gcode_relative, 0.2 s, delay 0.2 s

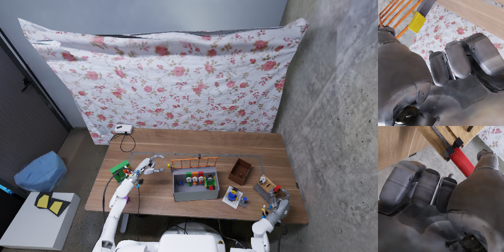R 411 -532 158, 94 -4 -35, 4 100 0, 56, tips -59 -128 236, -54 -195 236, -22 -137 133, -3 -139 130, 16 -145 125. L 527 184 249, 9 -93 -34, 100 10 0, 72, tips -85 123 222, -85 208 221, -35 144 124, -15 144 123, 4 153 118. Camera -81 -19 1332, 65 3 -76, 3 -100 -2

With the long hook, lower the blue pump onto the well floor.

T1 G91 G1 X5.5 Y-0.9 Z-2.0 A0.0 B0.0 C0.0 S59.6
T2 G91 G1 X0.0 Y0.0 Z0.0 A0.0 B0.0 C0.0 S74.6
